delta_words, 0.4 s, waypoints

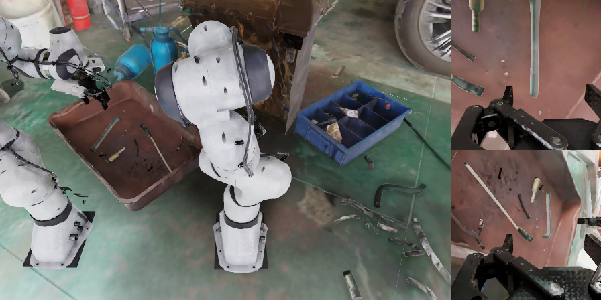R -154 758 884, -79 61 4, -60 -79 13, 88. L -536 833 1013, 2 100 7, -94 0 35, 88. Camera 991, 0 74 68, 100 0 0

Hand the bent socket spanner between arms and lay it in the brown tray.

done
